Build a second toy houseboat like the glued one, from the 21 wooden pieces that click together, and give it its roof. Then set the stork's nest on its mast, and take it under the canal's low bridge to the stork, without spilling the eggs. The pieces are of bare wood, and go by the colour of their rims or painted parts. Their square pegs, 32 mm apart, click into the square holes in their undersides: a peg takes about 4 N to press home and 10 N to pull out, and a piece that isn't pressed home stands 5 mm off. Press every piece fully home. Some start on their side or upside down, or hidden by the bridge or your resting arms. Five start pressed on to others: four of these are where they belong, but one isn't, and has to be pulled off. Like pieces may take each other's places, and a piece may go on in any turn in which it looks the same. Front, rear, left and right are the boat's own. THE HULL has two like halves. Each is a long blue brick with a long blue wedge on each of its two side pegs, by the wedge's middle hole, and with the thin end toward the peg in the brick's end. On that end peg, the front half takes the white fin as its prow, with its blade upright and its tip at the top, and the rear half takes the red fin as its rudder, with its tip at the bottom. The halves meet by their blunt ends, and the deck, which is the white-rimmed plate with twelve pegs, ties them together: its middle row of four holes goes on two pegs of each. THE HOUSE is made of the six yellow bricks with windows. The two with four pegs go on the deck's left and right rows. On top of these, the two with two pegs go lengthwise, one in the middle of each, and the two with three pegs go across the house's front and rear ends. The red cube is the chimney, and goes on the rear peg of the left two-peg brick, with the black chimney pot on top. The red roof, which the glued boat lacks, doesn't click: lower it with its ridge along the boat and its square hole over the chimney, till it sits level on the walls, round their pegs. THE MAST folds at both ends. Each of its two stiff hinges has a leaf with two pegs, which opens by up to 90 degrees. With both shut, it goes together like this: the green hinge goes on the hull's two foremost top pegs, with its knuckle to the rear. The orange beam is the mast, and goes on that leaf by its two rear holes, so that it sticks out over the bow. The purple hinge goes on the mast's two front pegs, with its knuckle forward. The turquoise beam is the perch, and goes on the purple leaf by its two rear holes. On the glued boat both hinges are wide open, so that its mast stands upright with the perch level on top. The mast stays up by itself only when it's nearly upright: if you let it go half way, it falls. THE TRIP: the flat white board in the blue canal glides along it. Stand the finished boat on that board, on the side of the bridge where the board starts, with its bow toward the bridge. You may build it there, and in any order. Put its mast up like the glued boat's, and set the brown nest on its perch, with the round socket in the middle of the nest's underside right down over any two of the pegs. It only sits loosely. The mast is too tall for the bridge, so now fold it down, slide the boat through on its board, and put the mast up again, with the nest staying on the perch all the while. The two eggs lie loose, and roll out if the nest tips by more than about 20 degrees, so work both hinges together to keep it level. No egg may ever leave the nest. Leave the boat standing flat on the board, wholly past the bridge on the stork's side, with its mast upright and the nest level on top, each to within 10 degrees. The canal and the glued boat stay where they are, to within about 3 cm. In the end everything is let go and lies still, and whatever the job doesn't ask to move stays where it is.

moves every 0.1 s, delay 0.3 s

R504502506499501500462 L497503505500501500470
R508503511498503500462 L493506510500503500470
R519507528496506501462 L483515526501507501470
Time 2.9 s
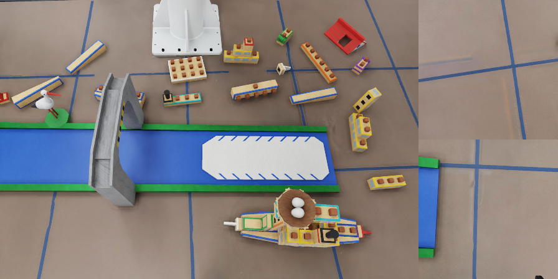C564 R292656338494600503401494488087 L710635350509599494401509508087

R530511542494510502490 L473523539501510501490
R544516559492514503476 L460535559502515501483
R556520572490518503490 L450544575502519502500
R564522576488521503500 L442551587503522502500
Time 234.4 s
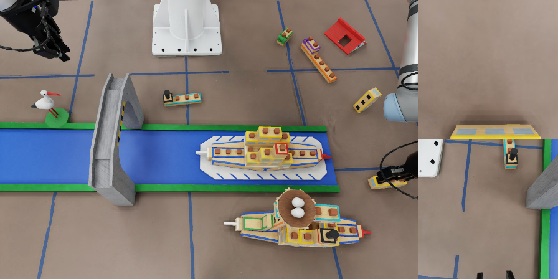C564 R409651383526596504517499401029 L647690309501600500401501489078

L501486500
L501492500
L501495500
L500497500
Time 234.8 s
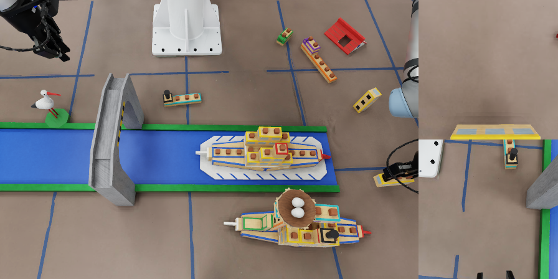C564 R409651383526596504517499401029 L647683309501600500401501489077

L500498500
hold
hold
hold
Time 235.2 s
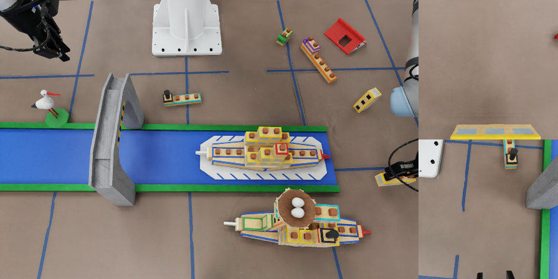C564 R409651383526596504517499401029 L647682309501600500401501489077

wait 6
L494498502500497500490
L488496503500493500490
L469489508500483500490
L452484513500475500490
L428476519500462500490
L409470524500452501490
L394465528500444501490
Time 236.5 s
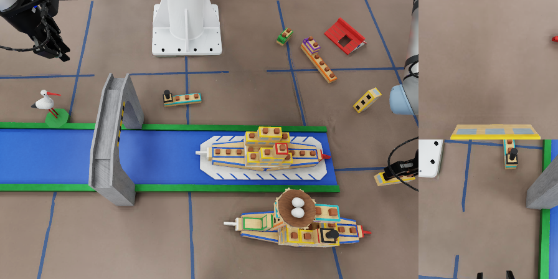C564 R409651383526596504517499401029 L644680310501600500401501483077

L385461531500439501490
L380459532500436500490
L376458533500435500490
L376458533500435500490
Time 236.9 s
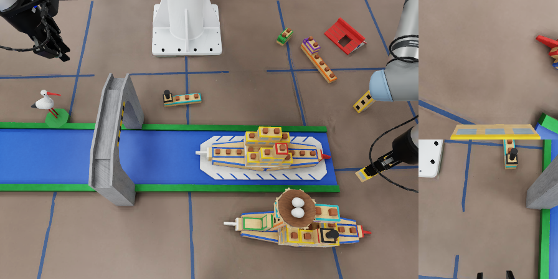C564 R409651383526596504517499401029 L625673314501600500414500449077

L377458533500435500490
L390471529500444500490
L402485525500452500490
L428501518500466500490
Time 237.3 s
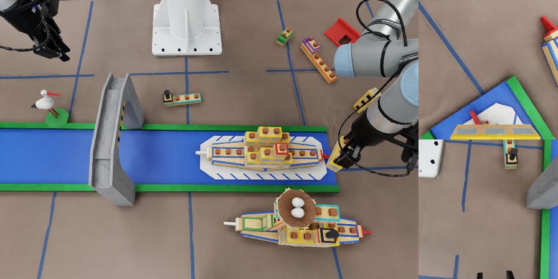C564 R409651383526596504517499401029 L596663321500600500453500412077

L450512512500478500490
L469513507500488500490
L483511504500494500490
L490507502
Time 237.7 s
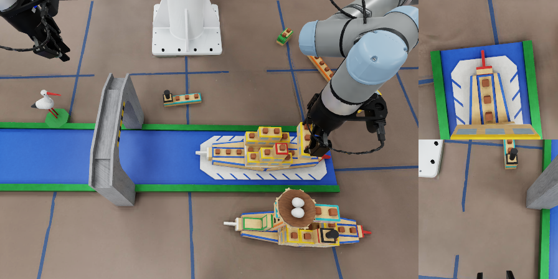C564 R409651383526596504517499401029 L572658327500600500493500400077

L494504501
L496503501
L497502500
L498501500
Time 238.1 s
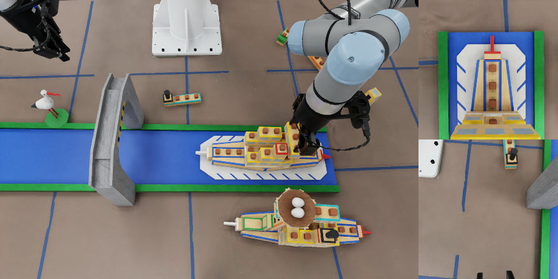C564 R409651383526596504517499401029 L567661328500600500501500400077

L498501500
L498501500
L498501500
L498501500
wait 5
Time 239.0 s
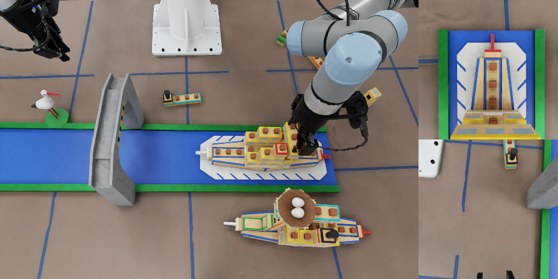C564 R409651383526596504517499401029 L566661328500600500501500400077

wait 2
L500503500
L499505500
L498509500
L497512500
L498512500
L498511500
L499509500
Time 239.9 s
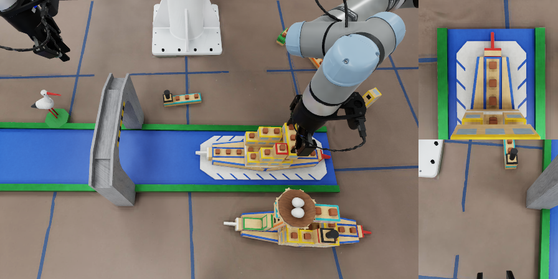C564 R409651383526596504517499401029 L566662328500600500501500400077

L500507500
L500505500
L501503500
L501502500
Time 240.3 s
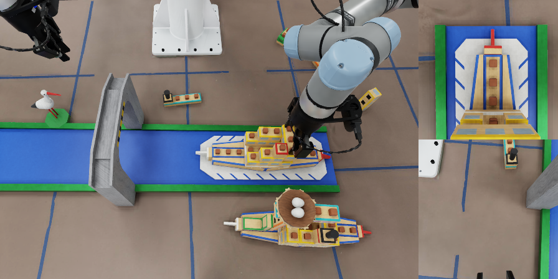C564 R409651383526596504517499401029 L565665328500600500501500400077

hold
hold
hold
hold
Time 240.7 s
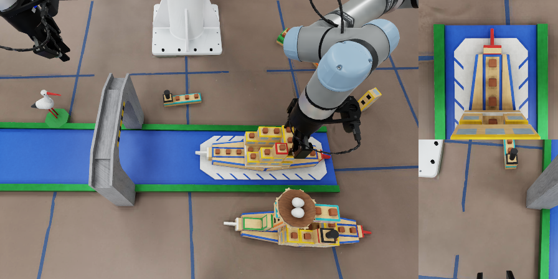C564 R409651383526596504517499401029 L565666328500600500501500400077

hold
L500502501
L500503501
L500505501
L500507501
L501507501
L501507501
L501507501
L501506501
L501504501
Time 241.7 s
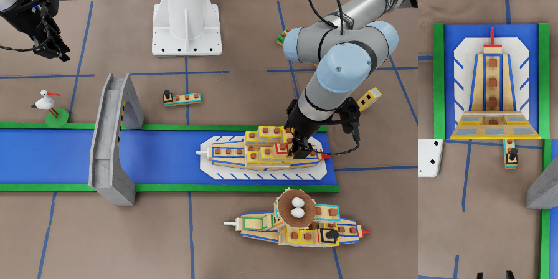C564 R409651383526596504517499401029 L565667328500600500501500400077

L500503500
L500502500
L501502500
L500501500
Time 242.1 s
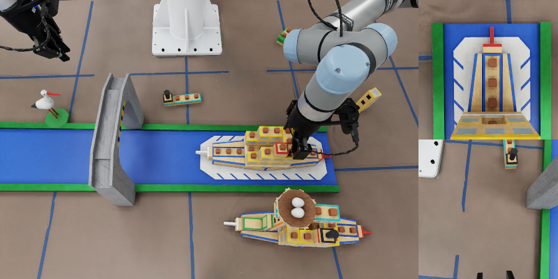C564 R409651383526596504517499401029 L565668328500600500501500400078

L500500499
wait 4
L500500500500500499514
L500500500500500499510
L500500500500500499510
L500500500500500499510
L500500500500500500509
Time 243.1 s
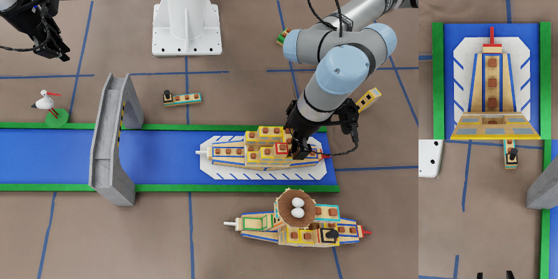C564 R409651383526596504517499401029 L565668328500600500501500400078

hold
hold
hold
hold
